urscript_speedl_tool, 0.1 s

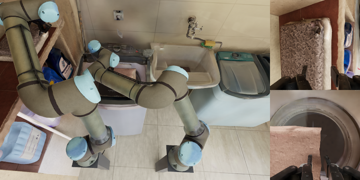R -189 898 698, 10 99 12, -99 9 5, 25. L -543 533 706, -56 83 4, 83 56 -6, 50. Camera 1059, 2 85 52, 100 -2 0

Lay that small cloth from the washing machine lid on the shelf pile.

speedl(in_tool([-0.009, 0.005, -0.061, 0.00, 0.00, 0.00]), a=5) # right
rq_move(110) # right
speedl(in_tool([0.000, 0.000, 0.000, 0.00, 0.00, 0.00]), a=5) # left
rq_move(111) # left
